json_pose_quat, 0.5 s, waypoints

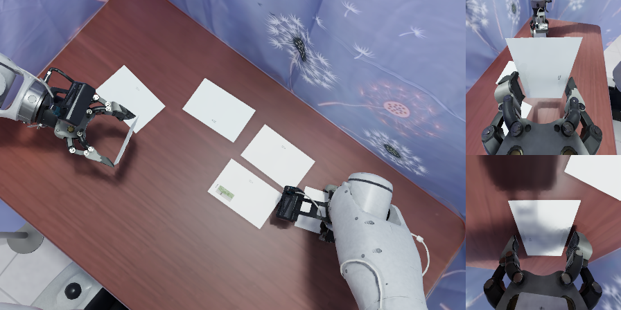R 482 -215 4, -1 1 -100, 95 31 -1, 101. L 342 201 173, 24 -91 -34, -97 -26 0, 84. Camera 311 -64 956, 16 10 -98, 58 -81 1
{"right": {"position": [0.482, -0.215, 0.004], "rotation": [0.005, -0.589, -0.808, 0.000], "gripper": 0.101}, "left": {"position": [0.342, 0.201, 0.173], "rotation": [0.351, 0.649, -0.498, 0.455], "gripper": 0.084}}

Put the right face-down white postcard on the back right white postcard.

{"right": {"position": [0.483, -0.218, 0.009], "rotation": [0.004, -0.590, -0.808, 0.000], "gripper": 0.076}, "left": {"rotation": [0.351, 0.650, -0.498, 0.455], "gripper": 0.077}}
